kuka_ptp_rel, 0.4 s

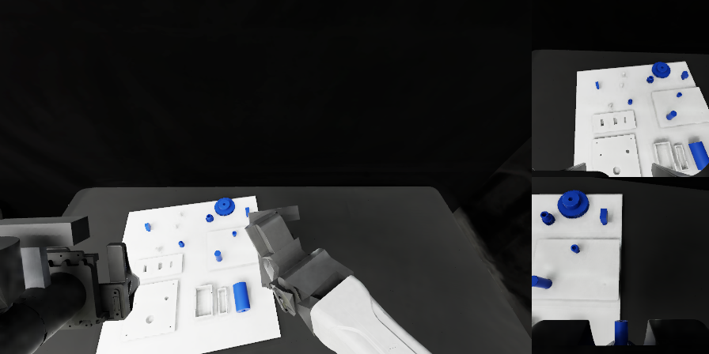R joints 33 112 89 -36 12 20, 396 -14 86, 55 11 -83, 18 -98 -1, 12. L joints 1 72 72 -43 -1 -1, 333 257 217, 73 2 -68, 3 -100 0, 74. Camera 217 17 621, 65 -3 -76, -2 -100 2

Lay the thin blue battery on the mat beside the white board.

R: PTP_REL {A1 -6.47, A2 4.19, A3 2.22, A4 2.96, A5 -2.94, A6 -4.24}
R: GRIP(0.0)
